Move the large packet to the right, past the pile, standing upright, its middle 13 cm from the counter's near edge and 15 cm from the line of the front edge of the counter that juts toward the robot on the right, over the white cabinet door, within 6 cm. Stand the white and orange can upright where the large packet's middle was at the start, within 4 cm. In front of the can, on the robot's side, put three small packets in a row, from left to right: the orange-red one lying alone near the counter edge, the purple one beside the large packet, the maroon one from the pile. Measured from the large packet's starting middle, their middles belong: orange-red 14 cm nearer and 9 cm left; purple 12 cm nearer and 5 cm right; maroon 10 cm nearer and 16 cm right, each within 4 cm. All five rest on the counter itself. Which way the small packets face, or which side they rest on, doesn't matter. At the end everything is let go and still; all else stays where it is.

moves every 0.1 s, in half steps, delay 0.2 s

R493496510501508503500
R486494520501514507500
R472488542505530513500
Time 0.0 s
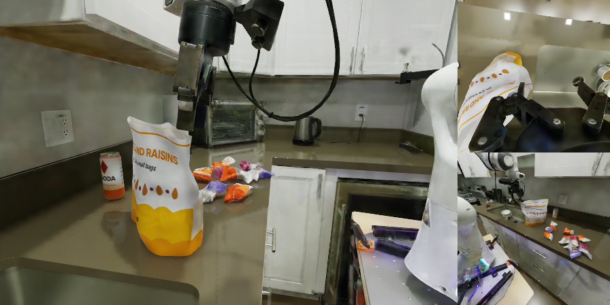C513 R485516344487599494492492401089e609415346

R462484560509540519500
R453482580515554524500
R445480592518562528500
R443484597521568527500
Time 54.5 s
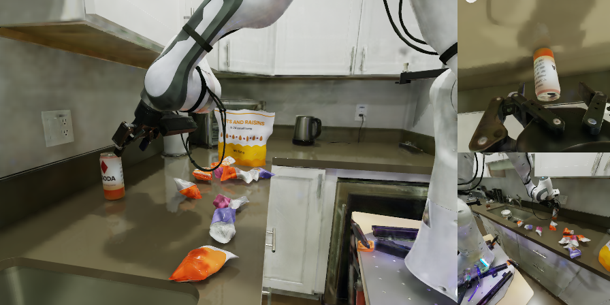C513 R428543423447582522460498408088e551436369

R493500506
R496502505
R498500504
hold
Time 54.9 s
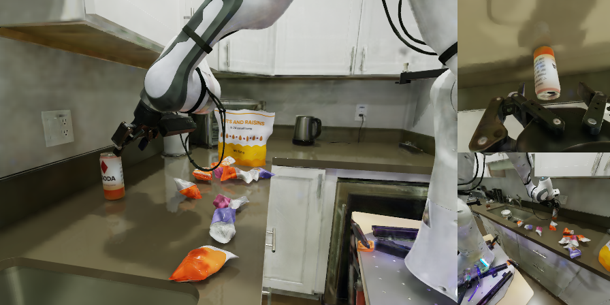C513 R428543424446581522461499408088e551436369

hold
hold
hold
hold
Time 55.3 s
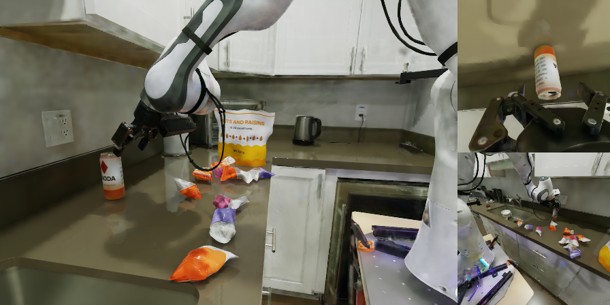C513 R427543424446581522462500408088e550437370

hold
R496500498
R490502498
R473514501
R458528505501498498500
R441548513
R433562518
R440556517
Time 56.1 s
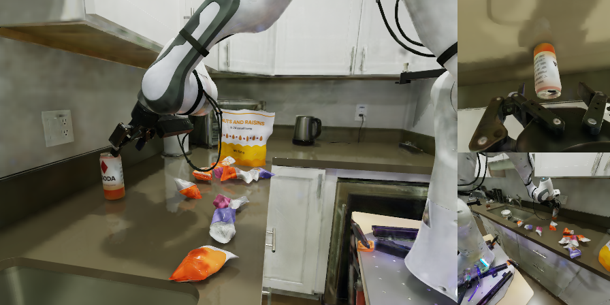C513 R424544425445581522462500407088e548439371

R442554516
R447546516
R457532512
R467522509
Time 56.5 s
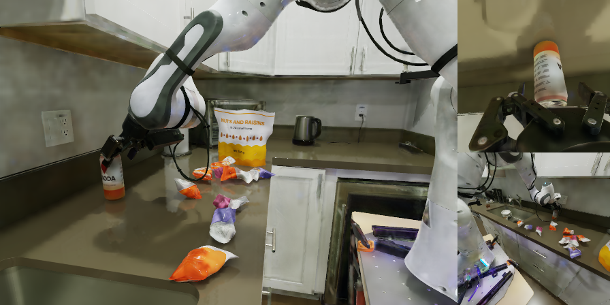C513 R417552428445581522463501407088e542447373

R476516505
R486508502499502497460
R491506500497502497460
R496504500497502497460
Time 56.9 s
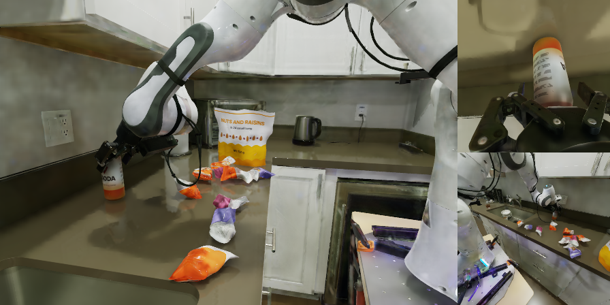C513 R413555429445580522463501407087e538452374

R498502499497502497460
R499502497497502497460
R501504498497502497460
R501504498497502497460
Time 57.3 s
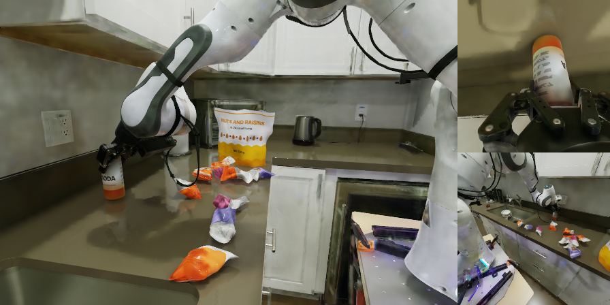C513 R412555429445580522463501407059e538452375

R501504498499502497460
R501504498
R501504498
R502504496
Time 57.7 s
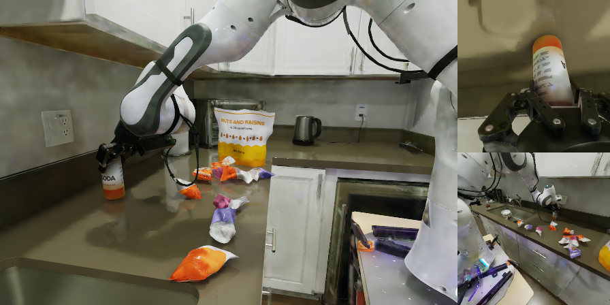C513 R412555429446581522463500407059e538453375

R503504499
R503494497
R503484497
R511472490
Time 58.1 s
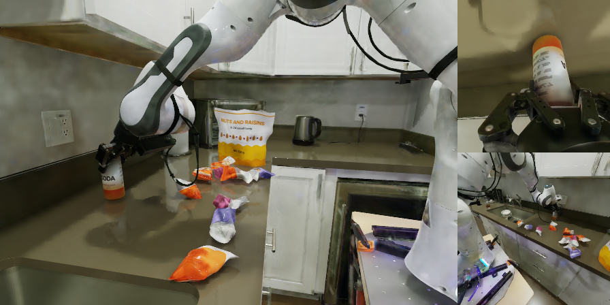C513 R411555429446581522463500407059e537453374

R519460482
R519460482
R520460485
R518462490
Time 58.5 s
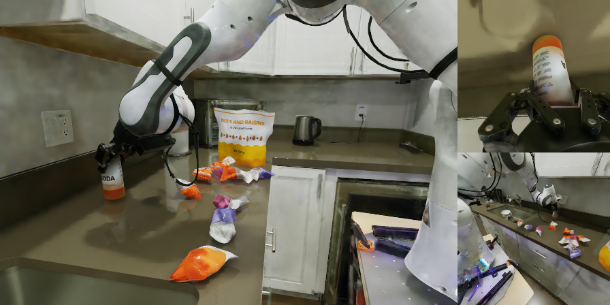C513 R412555428447582522463501407059e537452373

R518464495
R516466498
R514468498
R512470497
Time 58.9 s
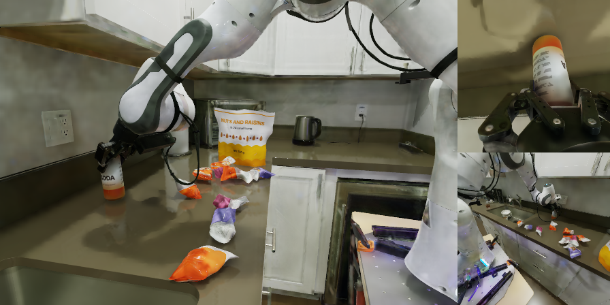C513 R412554427447582522463500407059e538451373

R509478495
R505488498
hold
R498504499
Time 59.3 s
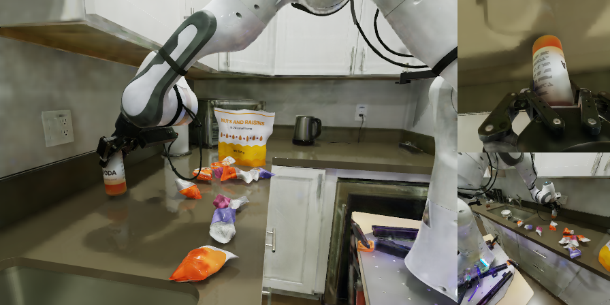C513 R414550427446582522462500407059e540448372

R496506500
R493504501
R490502502
R490500502
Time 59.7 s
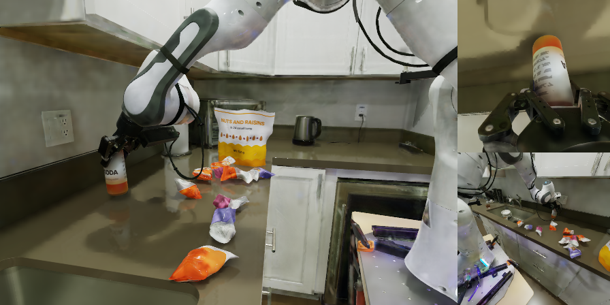C513 R415550427447582522462500407059e541447372

R492502503
R493502501
R493504501
R493504501
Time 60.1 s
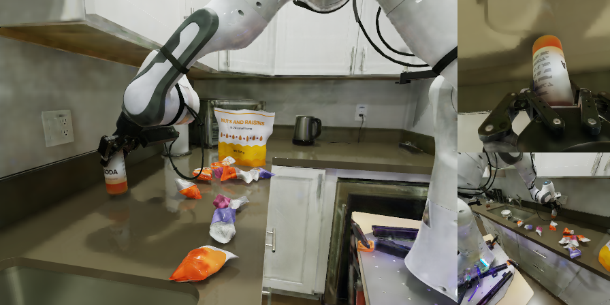C513 R415550427446581522462500407059e541447372

R495504502
R495502502
R494500504
R495498502
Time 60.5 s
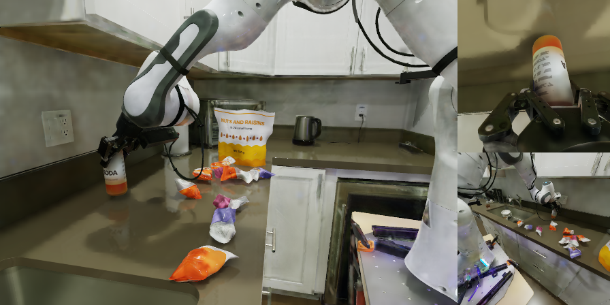C513 R415551427446581522463500407059e540447372

R497498503
hold
hold
R511500490
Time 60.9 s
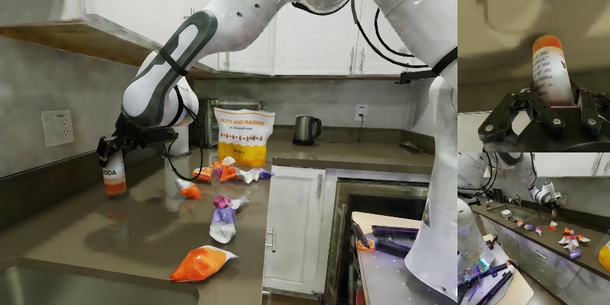C513 R414550427446581522463501407059e540448372

R522500481
R544498461500496500490
R565496444
R593492421498492499490
R615486405499490497490
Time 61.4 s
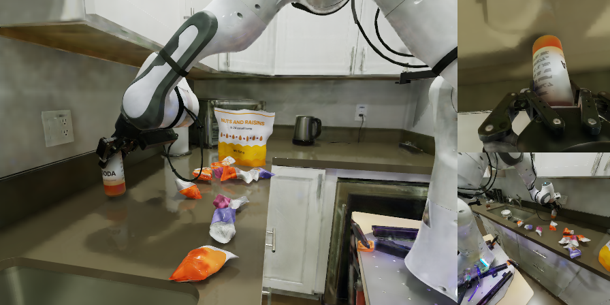C513 R414551425445581522463501407059e541447371

R632480397499490497490
R642476395500490496490
R646476395500490496490
R648476396500490496490
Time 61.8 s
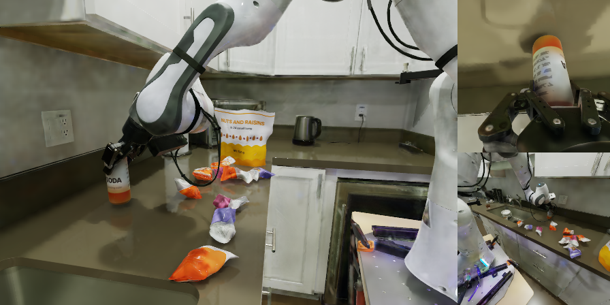C513 R424552413443580520468501405059e546440369

R649478398499490497490
R648480400499490497490
R641480410499492497490
R635480420502492496490
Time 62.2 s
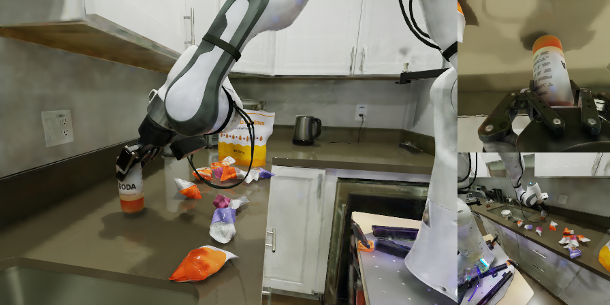C513 R439550398442580516473500404059e555431365

R619484431502494496490
R607490438501494498490
R584506459
R566520475
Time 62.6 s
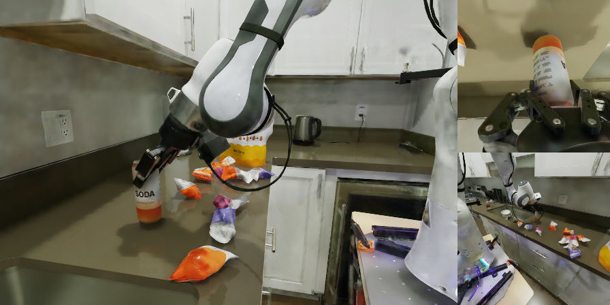C513 R453550385442581513479500402059e564425362

R548526491
R534526498
R522522499
R518518499
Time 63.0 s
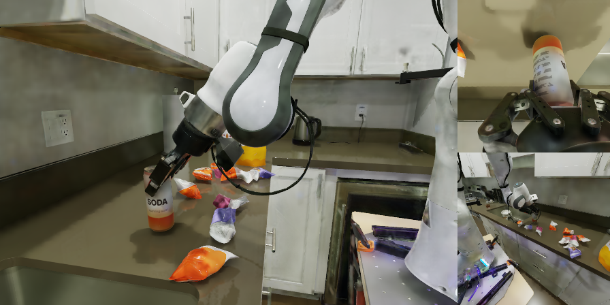C513 R460552381443581512481501402059e566424361

R516510498
R516504498
R515500500497502501529
R513500499497502501529
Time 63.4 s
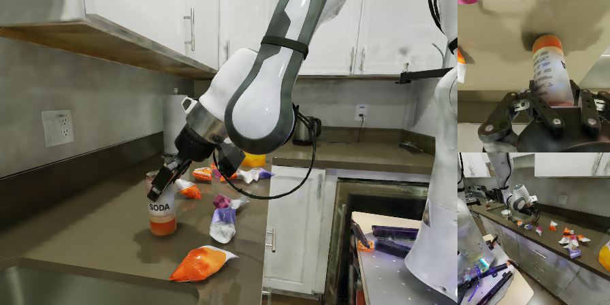C513 R460555381443581512481501402059e565425362

R515500500497504501529
R518504499498504499522
R520506496499502497514
R515504496499502497505
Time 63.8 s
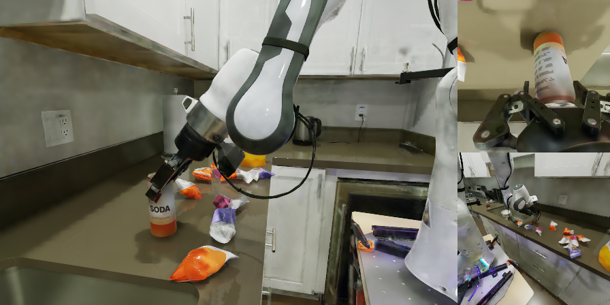C513 R460554381442580512480500402079e565425362

R511500496
R505498498
R503496499
hold
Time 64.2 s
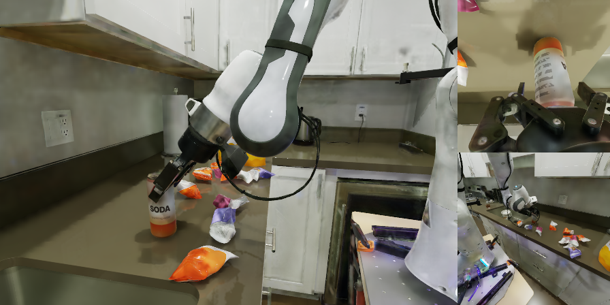C513 R462555381442581512479500402088e565425362

hold
hold
hold
hold
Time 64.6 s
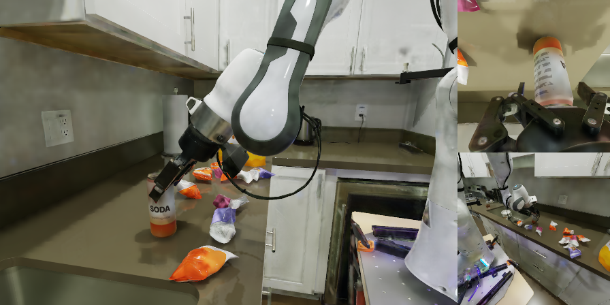C513 R462554381442581512479500402088e566424362

hold
hold
hold
hold
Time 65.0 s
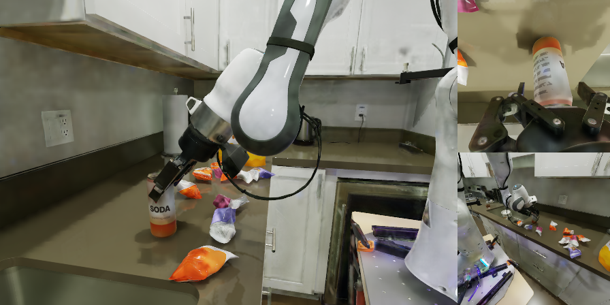C513 R462554381442581512479500402088e566424361

R504488500500498496500
R508474497499498493500
R515444496498498486500
R521420496497500481500
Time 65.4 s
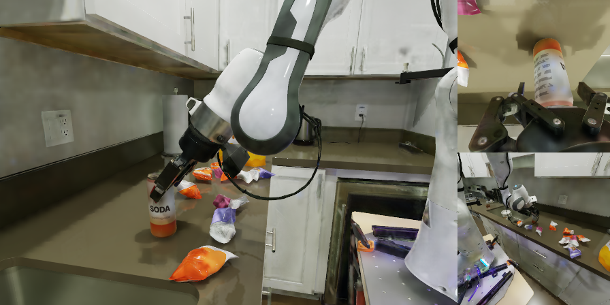C513 R463555381444582512479500402088e567424361

R528398497496500479500
R531388494496500479500
R529398493497500481500
R526414496498500484500
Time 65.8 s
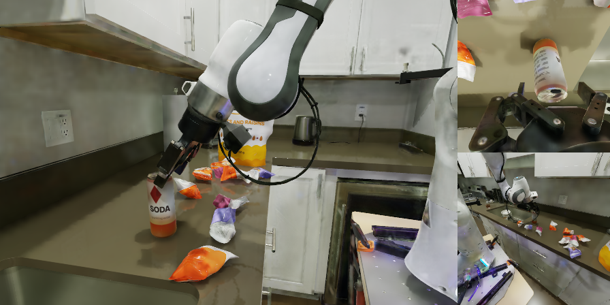C513 R466546380452587510480500402088e578419356

R518442499499500488500
R510464502500500491500
R502484505501500494500
R496496505
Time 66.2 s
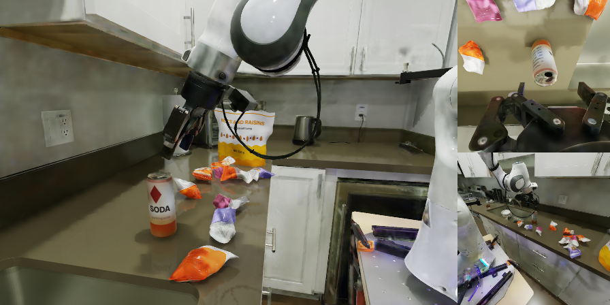C513 R470532378459591508480499402088e592416350

R493502506
R490502507
R490502507
R488502508
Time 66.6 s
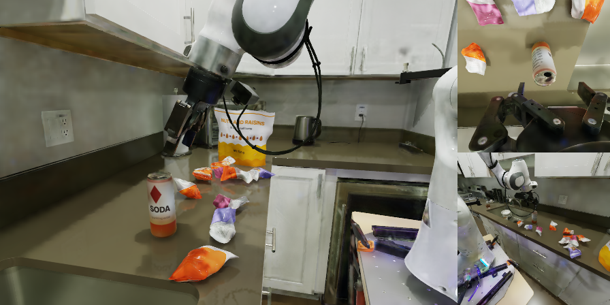C513 R472531378461592507480499402088e594415350

R489502506
R490502507
R491504505
R494506504
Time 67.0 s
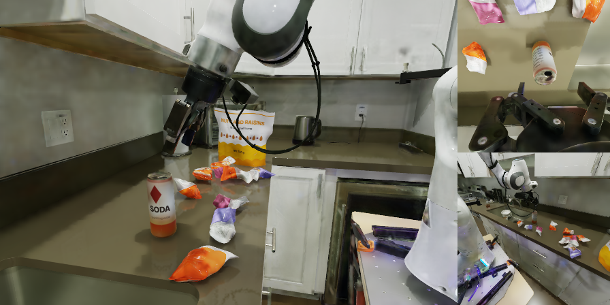C513 R471531378461592508480500402088e594415350

R497504503
R498502504
hold
hold
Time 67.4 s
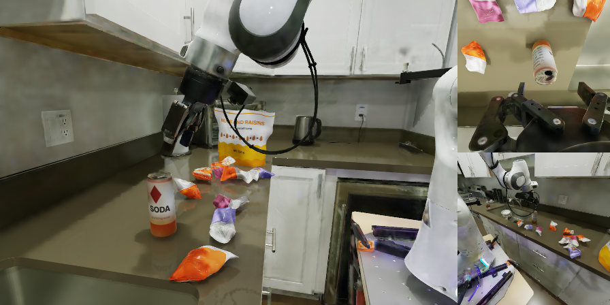C513 R470531379462592508480500402088e593416350

hold
hold
hold
hold
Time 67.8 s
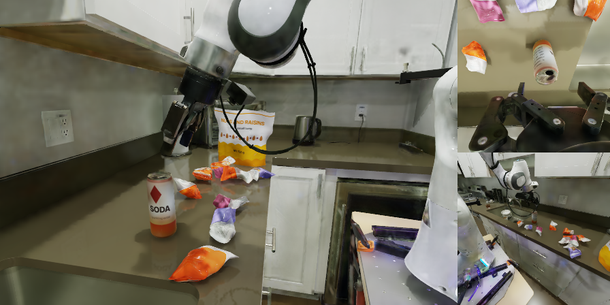C513 R470531379462592508479500402088e593416351

hold
hold
hold
hold
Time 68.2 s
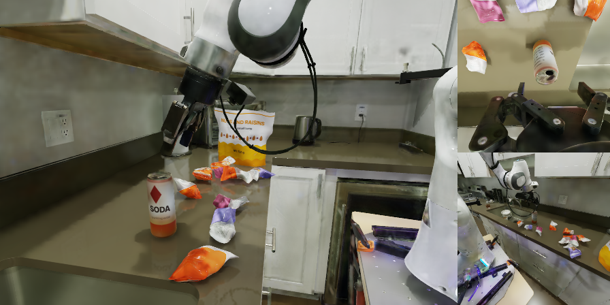C513 R470531379462592508479500402088e593416351

hold
hold
hold
hold
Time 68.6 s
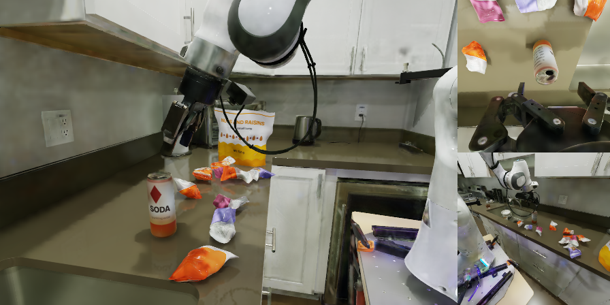C513 R470531379462592508479500402088e593416350

hold
hold
hold
hold
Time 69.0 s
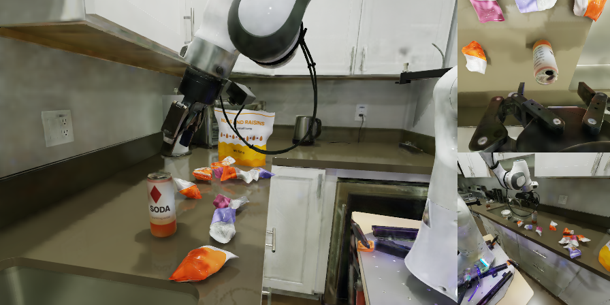C513 R470531379462592508479500402088e593416350

done
